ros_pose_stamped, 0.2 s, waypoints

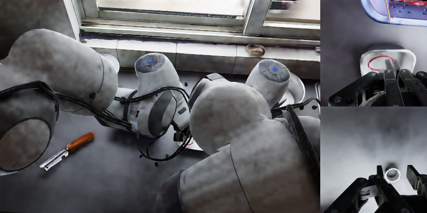R 433 -230 32, -2 2 -100, 11 99 2, 42. L 435 -82 33, -5 -31 -95, 99 -11 -2, 6. Camera 3 -32 966, 48 4 -87, 8 -100 0
right_pose: {position: {x: 0.4330, y: -0.2300, z: 0.0317}, orientation: {x: -0.053, y: -0.999, z: -0.008, w: 0.008}}
right_gripper: {position: 0.0419}
left_pose: {position: {x: 0.4349, y: -0.0825, z: 0.0335}, orientation: {x: 0.735, y: 0.659, z: -0.126, w: 0.100}}
left_gripper: {position: 0.0056}

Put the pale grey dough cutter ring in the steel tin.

right_pose: {position: {x: 0.4432, y: -0.2310, z: 0.0222}, orientation: {x: -0.045, y: -0.999, z: -0.001, w: 0.002}}
right_gripper: {position: 0.0423}
left_pose: {position: {x: 0.4379, y: -0.0843, z: 0.0284}, orientation: {x: 0.731, y: 0.665, z: -0.115, w: 0.103}}
left_gripper: {position: 0.0003}
